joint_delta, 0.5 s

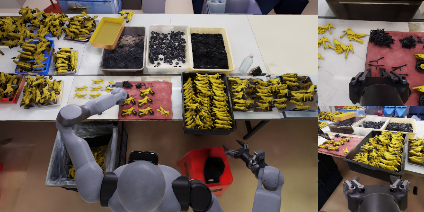R joints -132 49 108 121 51 -35 -55, 300 -451 206, 74 32 -59, 39 -92 -1, 90. L joints -33 -55 91 -72 -141 19 -41, 699 245 14, 50 8 -86, 15 -99 0, 24. Camera -85 -47 1274, 49 1 -87, 5 -100 1

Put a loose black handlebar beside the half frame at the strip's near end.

L500499503501501506504476
